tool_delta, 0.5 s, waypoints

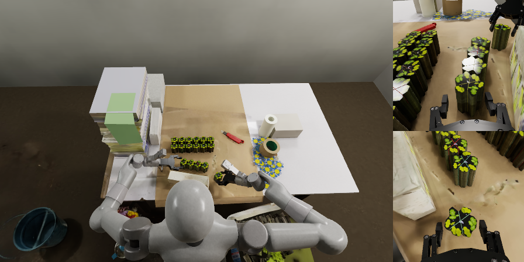R 149 1171 447, -61 70 37, 52 0 85, 59. L -99 1182 546, 94 31 12, 13 0 -99, 59. Camera 1229, 0 83 55, 100 0 0

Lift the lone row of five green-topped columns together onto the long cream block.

R492499518500499501499 L500506521500500500499
